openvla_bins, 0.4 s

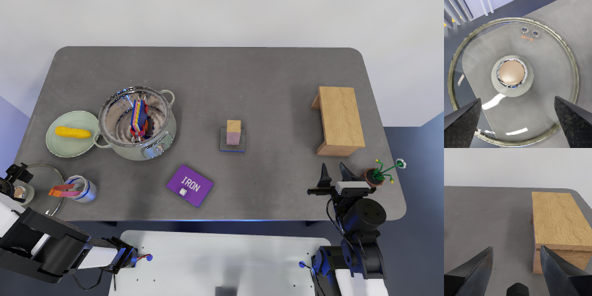R 306 51 696, 0 -77 64, 100 0 0, 44. L -611 127 731, -44 16 88, 46 -81 37, 69. Camera 855, 0 -41 -91

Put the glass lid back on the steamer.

128 128 128 128 128 128 128 119 132 143 127 127 128 201
